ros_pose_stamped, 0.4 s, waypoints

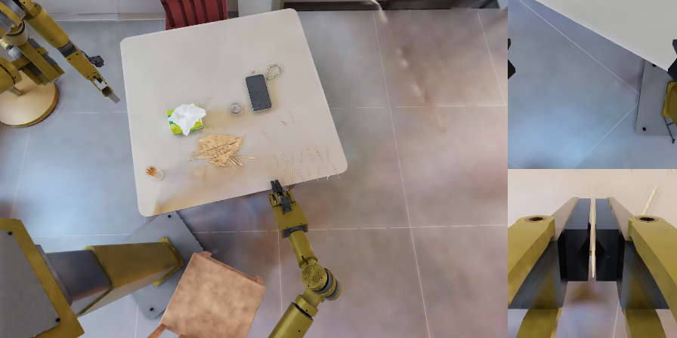R 613 -131 25, 32 70 -64, 90 -43 -1, 3. L 353 480 134, 1 -2 -100, 2 -100 2, 90. Camera 431 -220 952, 17 19 -97, 78 -63 1
right_pose: {position: {x: 0.6130, y: -0.1308, z: 0.0254}, orientation: {x: -0.768, y: -0.481, z: -0.355, w: 0.230}}
right_gripper: {position: 0.0029}
left_pose: {position: {x: 0.3530, y: 0.4797, z: 0.1339}, orientation: {x: 1.000, y: 0.011, z: 0.005, w: 0.009}}
left_gripper: {position: 0.0904}

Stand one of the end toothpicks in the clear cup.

right_pose: {position: {x: 0.6152, y: -0.1312, z: 0.0320}, orientation: {x: -0.769, y: -0.476, z: -0.361, w: 0.226}}
right_gripper: {position: 0.0220}
left_pose: {position: {x: 0.3545, y: 0.4818, z: 0.1341}, orientation: {x: 1.000, y: 0.011, z: 0.006, w: 0.009}}
